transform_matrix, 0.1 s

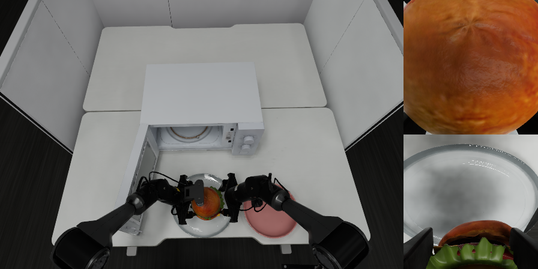R 256 -46 92, 1 44 -90, -100 3 0, 72. L 252 58 95, 0 -44 -90, -100 1 -1, 76. Camera 58 17 995, 46 1 -89, -2 -100 -2
right matrix: -0.026 -1.000 0.012 0.256 -0.898 0.029 0.439 -0.046 -0.439 0.000 -0.898 0.092; gripper: 0.072
left matrix: -0.016 -1.000 0.000 0.252 -0.898 0.014 -0.440 0.058 0.440 -0.007 -0.898 0.095; gripper: 0.076

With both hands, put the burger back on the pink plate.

right matrix: -0.009 -1.000 0.026 0.252 -0.882 0.020 0.472 -0.045 -0.472 -0.019 -0.881 0.103; gripper: 0.074
left matrix: -0.028 -1.000 0.005 0.251 -0.886 0.022 -0.464 0.033 0.464 -0.017 -0.886 0.105
